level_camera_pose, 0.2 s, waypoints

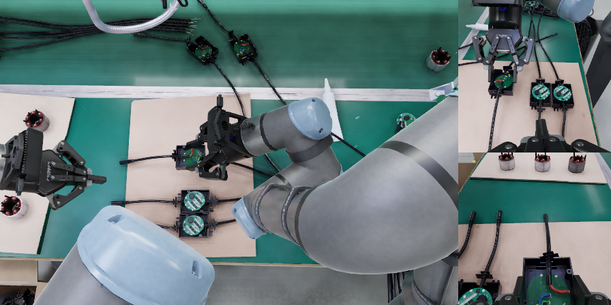R -104 898 316, -77 64 0, 0 -1 100, 52. L -265 787 231, 76 65 5, 7 0 -100, 0. Camera 973, -2 94 34, 100 2 0
R474725329423564500500499600052 L434697308576565505507500400000

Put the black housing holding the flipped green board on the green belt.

R468725349424564509512499599012
